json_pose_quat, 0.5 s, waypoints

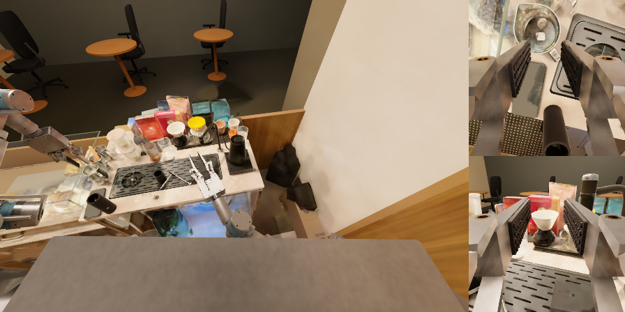R 489 176 230, 87 50 0, 50 -87 0, 34. L 484 711 180, 13 7 -99, 48 -88 0, 31. Base. Camera 55 1 781, 62 0 -78, 1 -100 0
{"right": {"position": [0.489, 0.176, 0.230], "rotation": [0.184, -0.683, -0.183, -0.683], "gripper": 0.034}, "left": {"position": [0.484, 0.711, 0.180], "rotation": [0.017, -0.967, -0.245, -0.069], "gripper": 0.031}, "base": [0.000, 0.000, 0.000]}

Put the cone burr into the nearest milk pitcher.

{"right": {"position": [0.489, 0.176, 0.229], "rotation": [0.184, -0.684, -0.183, -0.682], "gripper": 0.035}, "left": {"position": [0.479, 0.702, 0.190], "rotation": [0.017, -0.967, -0.246, -0.068], "gripper": 0.040}}
